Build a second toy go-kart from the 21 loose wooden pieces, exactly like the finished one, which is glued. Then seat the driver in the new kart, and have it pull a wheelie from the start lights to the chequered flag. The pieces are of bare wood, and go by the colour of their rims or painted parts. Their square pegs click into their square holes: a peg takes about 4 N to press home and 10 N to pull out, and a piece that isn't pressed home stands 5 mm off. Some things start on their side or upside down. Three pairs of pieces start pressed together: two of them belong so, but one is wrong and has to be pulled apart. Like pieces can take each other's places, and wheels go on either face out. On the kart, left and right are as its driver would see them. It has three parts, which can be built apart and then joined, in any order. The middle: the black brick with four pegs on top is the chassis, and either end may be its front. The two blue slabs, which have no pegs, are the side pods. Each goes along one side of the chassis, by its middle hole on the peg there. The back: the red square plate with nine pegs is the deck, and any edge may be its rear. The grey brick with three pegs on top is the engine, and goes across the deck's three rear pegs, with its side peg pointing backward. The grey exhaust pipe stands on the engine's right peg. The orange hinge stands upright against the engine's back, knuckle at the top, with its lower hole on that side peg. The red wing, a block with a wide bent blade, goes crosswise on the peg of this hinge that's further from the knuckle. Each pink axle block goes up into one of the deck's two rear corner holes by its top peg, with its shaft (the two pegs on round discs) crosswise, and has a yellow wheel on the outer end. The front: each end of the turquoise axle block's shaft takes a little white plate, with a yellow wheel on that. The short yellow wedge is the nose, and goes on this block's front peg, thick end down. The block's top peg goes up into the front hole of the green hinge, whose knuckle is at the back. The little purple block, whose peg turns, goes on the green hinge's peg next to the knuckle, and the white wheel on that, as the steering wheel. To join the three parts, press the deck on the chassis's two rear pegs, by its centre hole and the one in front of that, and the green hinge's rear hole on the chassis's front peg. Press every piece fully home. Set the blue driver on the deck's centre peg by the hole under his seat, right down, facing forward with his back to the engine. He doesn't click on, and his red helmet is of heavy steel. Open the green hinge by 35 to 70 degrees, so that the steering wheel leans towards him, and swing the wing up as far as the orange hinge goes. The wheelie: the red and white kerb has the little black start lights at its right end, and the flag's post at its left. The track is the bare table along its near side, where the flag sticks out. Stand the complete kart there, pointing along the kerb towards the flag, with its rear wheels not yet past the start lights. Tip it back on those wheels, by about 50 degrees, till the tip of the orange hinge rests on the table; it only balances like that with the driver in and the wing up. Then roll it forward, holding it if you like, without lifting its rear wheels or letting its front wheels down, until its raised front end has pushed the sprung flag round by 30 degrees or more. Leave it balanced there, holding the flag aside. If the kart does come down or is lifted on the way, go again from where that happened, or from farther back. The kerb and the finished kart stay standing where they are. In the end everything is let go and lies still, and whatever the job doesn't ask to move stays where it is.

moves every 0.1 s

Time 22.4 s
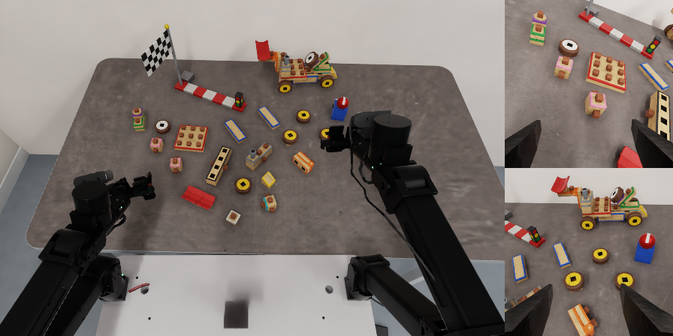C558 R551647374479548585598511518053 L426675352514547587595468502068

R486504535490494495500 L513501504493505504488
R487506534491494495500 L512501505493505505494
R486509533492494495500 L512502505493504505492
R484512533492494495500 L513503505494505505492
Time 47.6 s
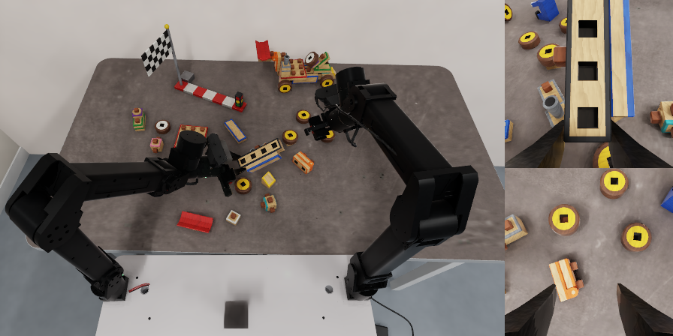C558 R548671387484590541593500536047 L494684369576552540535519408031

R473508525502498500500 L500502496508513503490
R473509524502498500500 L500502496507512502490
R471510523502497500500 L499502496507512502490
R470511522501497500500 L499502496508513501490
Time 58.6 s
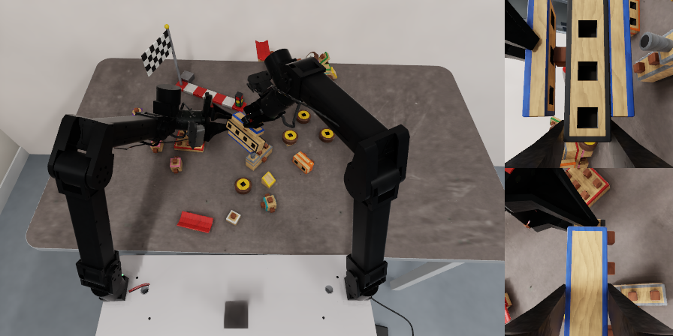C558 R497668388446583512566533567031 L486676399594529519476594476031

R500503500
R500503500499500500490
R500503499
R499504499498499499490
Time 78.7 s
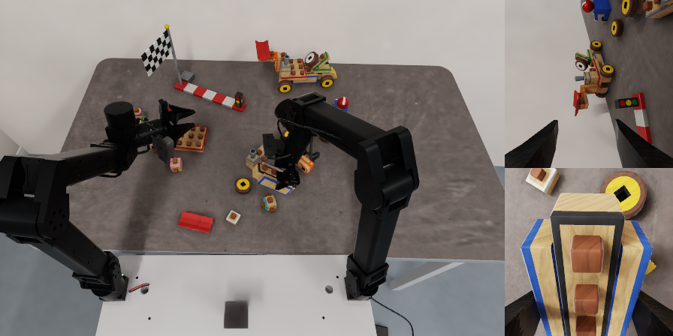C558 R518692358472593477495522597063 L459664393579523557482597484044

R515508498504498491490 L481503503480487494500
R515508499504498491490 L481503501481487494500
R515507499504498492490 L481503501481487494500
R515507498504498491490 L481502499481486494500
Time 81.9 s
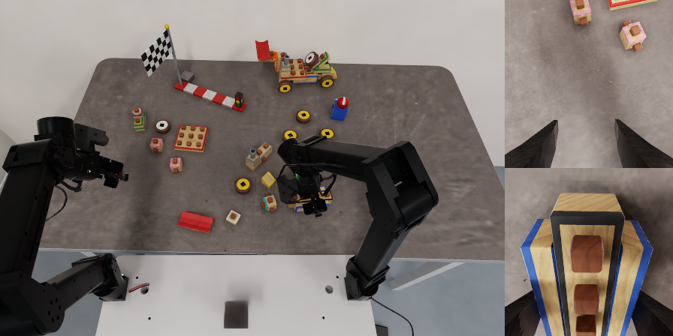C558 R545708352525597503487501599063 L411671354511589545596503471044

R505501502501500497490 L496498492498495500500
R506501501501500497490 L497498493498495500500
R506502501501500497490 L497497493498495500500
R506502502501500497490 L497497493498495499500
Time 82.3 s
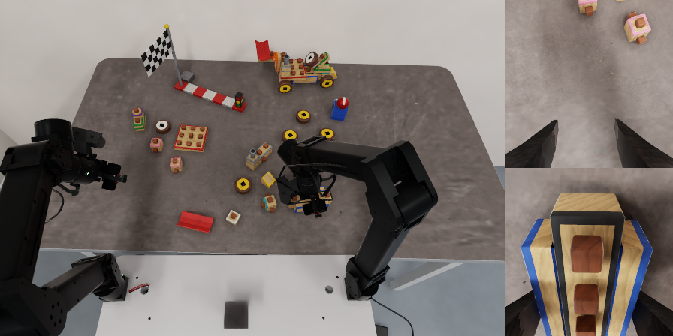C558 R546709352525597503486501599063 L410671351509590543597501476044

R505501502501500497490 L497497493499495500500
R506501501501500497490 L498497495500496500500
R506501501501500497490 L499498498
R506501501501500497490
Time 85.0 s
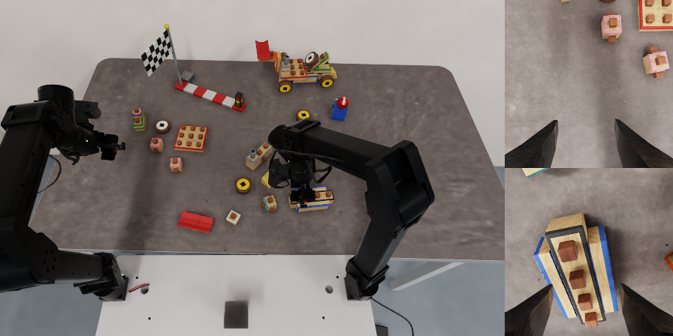C558 R539698353524597500511498599047 L406666367505592538599499488045

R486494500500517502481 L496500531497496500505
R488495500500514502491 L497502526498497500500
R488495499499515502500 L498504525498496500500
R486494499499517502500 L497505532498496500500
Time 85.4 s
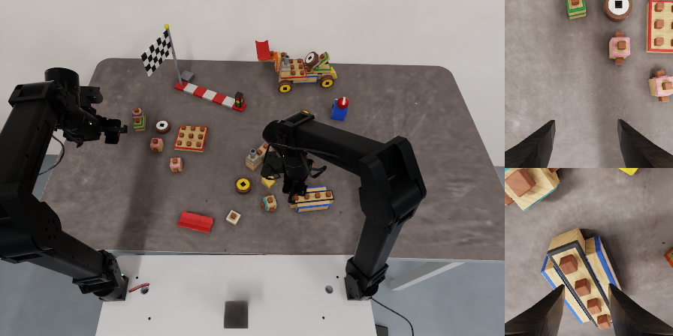C558 R534696354521598495530498595034 L404667378504593536600499493048

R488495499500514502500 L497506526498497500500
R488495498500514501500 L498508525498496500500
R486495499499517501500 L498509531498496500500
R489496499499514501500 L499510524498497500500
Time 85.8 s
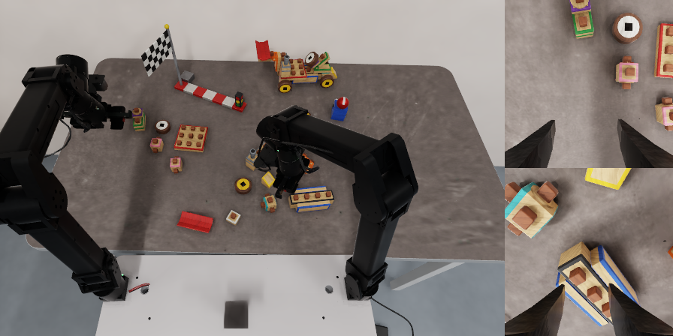C558 R529694354518598491547499588034 L403670389502594534600499497048

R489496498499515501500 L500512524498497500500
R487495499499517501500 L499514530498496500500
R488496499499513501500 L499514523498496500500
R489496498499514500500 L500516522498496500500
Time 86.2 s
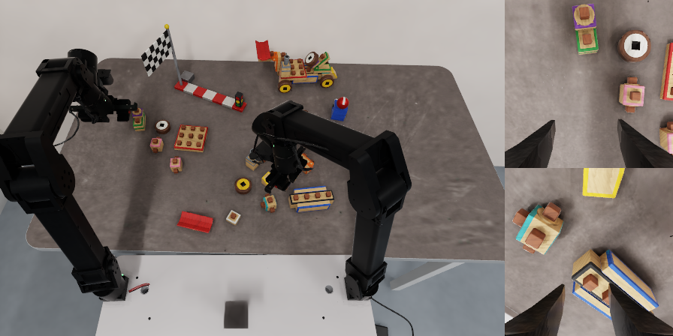C558 R525692354515598487563500578034 L403674398501595532600498502048

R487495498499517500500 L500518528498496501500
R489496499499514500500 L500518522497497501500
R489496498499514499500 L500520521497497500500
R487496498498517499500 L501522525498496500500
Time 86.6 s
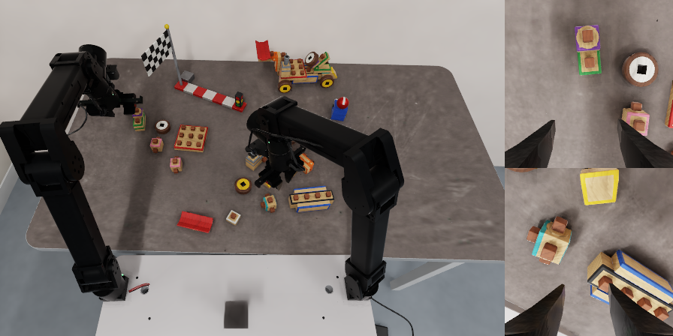C558 R521691353513598484575501567034 L403679406500595530600499505048

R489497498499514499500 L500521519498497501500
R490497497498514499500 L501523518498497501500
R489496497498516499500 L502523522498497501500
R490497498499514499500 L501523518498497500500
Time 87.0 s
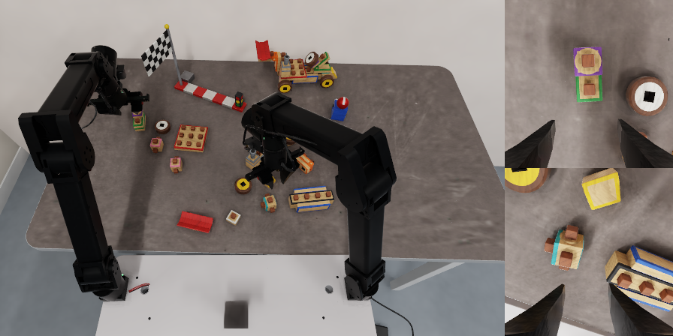C558 R516689353510597480587501549034 L403688416498596528600499509048

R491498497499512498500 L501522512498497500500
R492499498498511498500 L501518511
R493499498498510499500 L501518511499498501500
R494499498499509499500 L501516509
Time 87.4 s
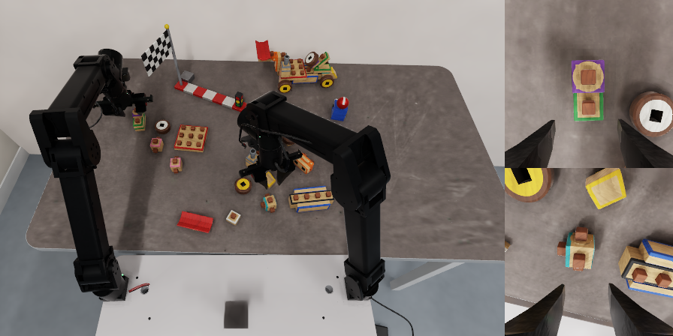C558 R513689352508597477593501537034 L403693420497596527599500512048

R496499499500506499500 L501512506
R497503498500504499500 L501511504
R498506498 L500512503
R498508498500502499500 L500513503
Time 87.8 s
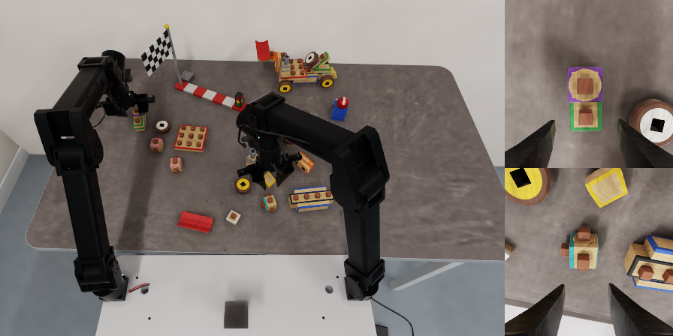C558 R512690351508597476595500532034 L404696421497596527599500513048

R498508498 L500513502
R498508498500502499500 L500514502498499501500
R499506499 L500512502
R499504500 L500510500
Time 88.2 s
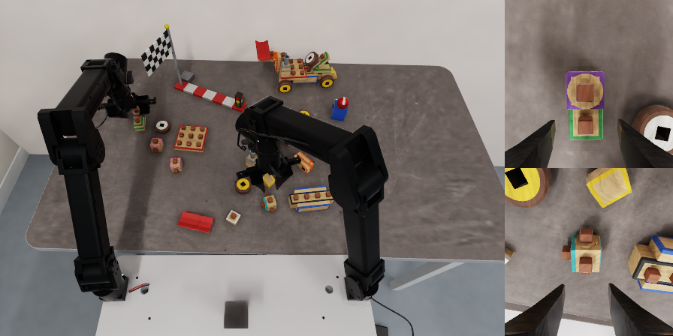C558 R512692350508597475596500530034 L403698422496596527599500513048

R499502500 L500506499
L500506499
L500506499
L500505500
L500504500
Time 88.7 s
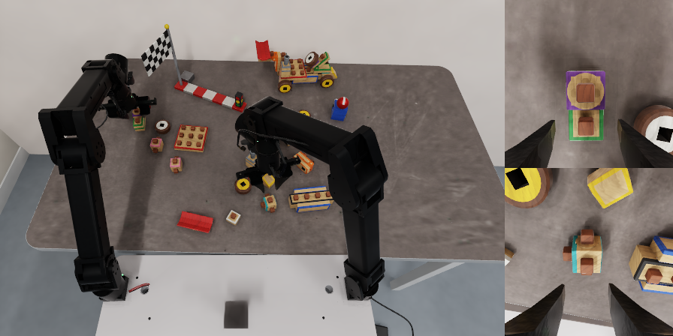C558 R512692350508597475596500530034 L403699422496596526599501513048

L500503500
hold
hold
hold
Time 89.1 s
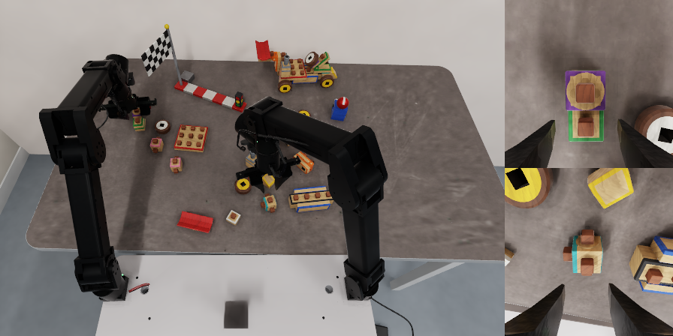C558 R512692350508597475596500530034 L403700422496597526599501513048

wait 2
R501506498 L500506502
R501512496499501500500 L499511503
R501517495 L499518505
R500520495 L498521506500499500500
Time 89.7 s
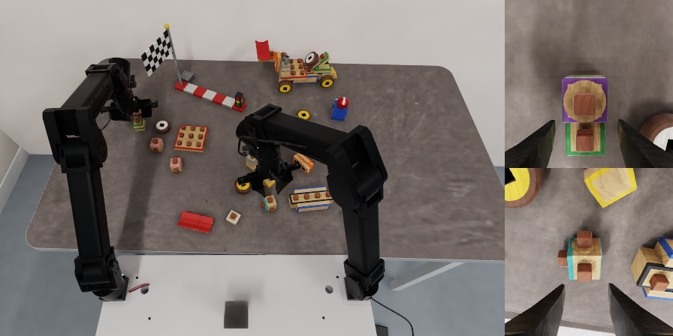C558 R513698349509596474596499529034 L403705423496597526599501513048

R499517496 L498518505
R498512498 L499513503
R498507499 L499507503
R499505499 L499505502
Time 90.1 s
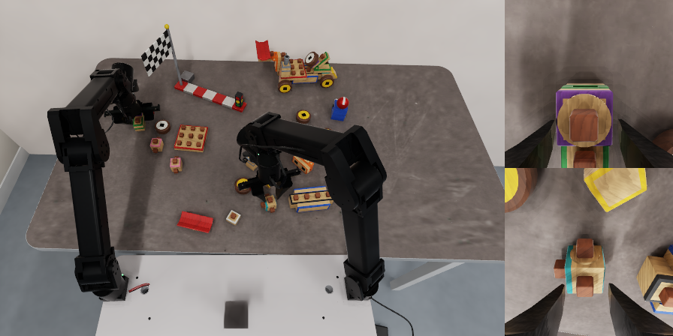C558 R513702348509596475596499529034 L403709425496597526599501514048

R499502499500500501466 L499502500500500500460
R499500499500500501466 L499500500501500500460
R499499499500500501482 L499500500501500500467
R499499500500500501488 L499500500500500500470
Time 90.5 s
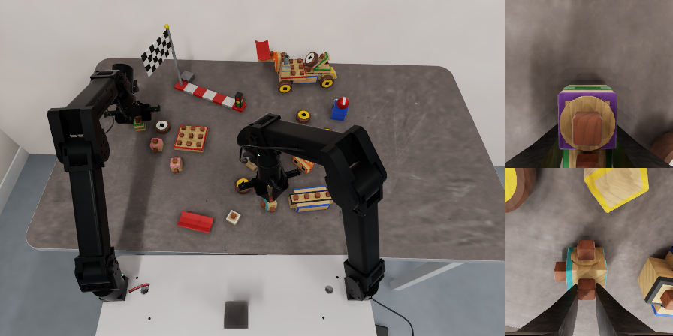C558 R513703348508596475596499529013 L403710425496596526599501514031

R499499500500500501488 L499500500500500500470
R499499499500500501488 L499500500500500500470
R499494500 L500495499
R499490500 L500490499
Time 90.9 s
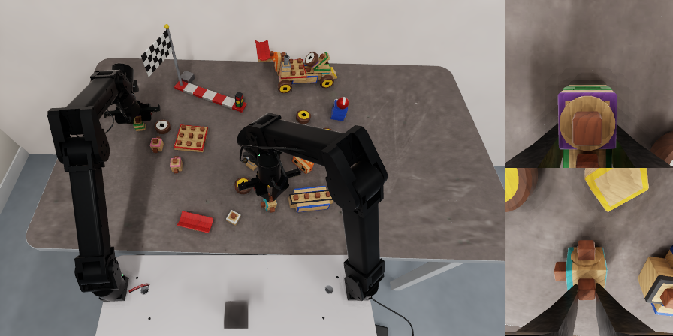C558 R513702348508597475596500529013 L403710425496597526599501514031

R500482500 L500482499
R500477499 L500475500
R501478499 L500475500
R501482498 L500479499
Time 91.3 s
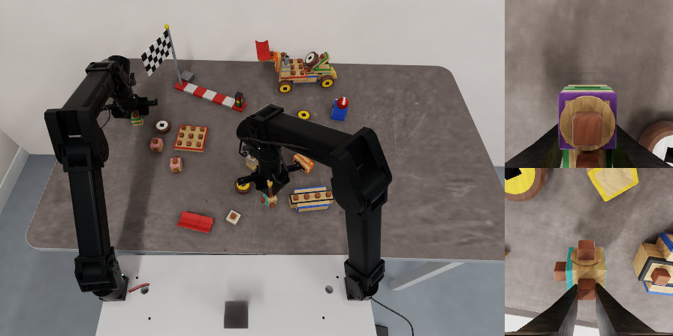C558 R512694348507597476596500529013 L403702425495596526599501514031

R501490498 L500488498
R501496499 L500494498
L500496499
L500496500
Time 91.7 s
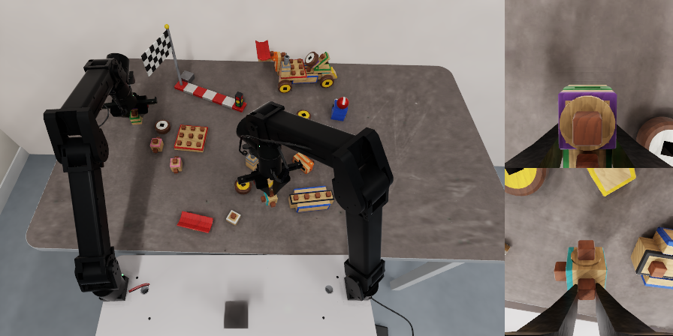C558 R513693347508597475596500529013 L403701424495597525599501514031

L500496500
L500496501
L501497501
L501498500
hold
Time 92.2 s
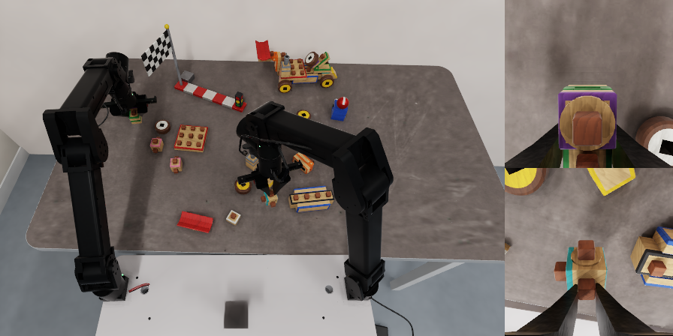C558 R513693347508597475596500529013 L403700425495596526599501514031

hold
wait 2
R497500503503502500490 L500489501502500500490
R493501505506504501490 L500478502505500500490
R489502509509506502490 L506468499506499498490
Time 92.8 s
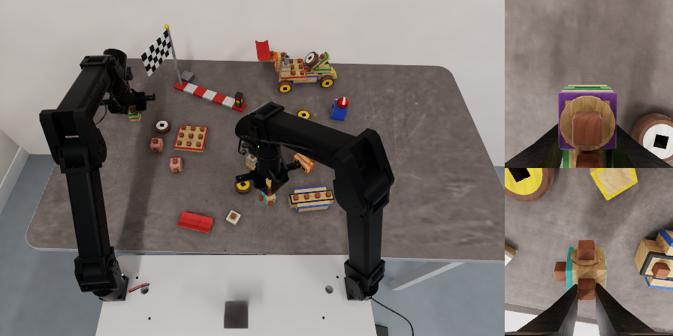C558 R511693348506598479597500526013 L403695425495596529599501515031

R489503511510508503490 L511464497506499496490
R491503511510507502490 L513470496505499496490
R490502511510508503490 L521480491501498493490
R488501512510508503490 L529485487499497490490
